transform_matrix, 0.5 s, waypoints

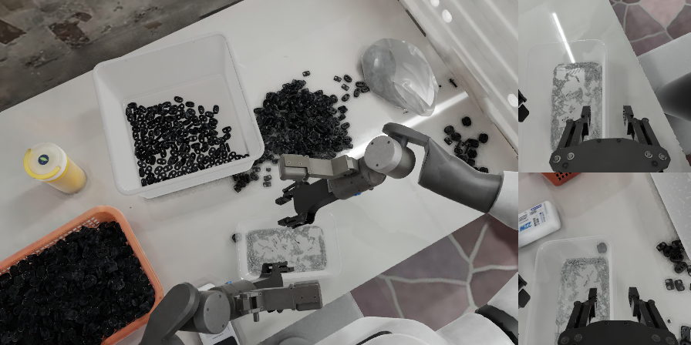R 307 -113 86, 16 69 -70, 90 -40 -19, 40. L 179 -52 93, -9 -60 -80, -90 39 -19, 40. Camera 163 24 1016, 25 -14 -96, -49 -87 0
right matrix: 0.416 0.896 0.155 0.307 0.601 -0.399 0.692 -0.113 0.682 -0.195 -0.705 0.086; gripper: 0.040
left matrix: -0.429 -0.899 -0.093 0.179 -0.697 0.394 -0.599 -0.052 0.575 -0.192 -0.795 0.093; gripper: 0.040

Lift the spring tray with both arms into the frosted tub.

right matrix: 0.416 0.896 0.156 0.317 0.601 -0.400 0.692 -0.077 0.682 -0.194 -0.705 0.048
left matrix: -0.436 -0.895 -0.098 0.172 -0.693 0.403 -0.598 -0.082 0.574 -0.193 -0.796 0.051
